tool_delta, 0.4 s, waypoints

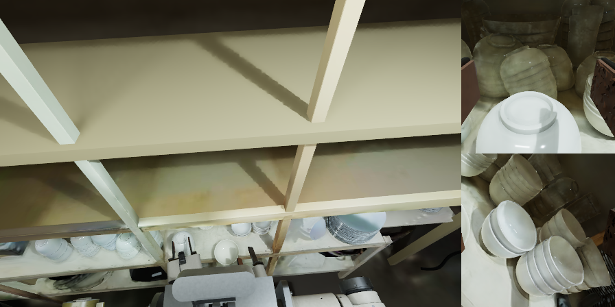R 35 1098 339, -24 19 95, 55 -78 29, 84. L -270 1117 407, -27 8 96, 96 -1 27, 69. Camera 1289, -2 75 66, 100 3 0

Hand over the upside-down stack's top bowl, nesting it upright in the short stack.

R500500500 L460491553500502501498
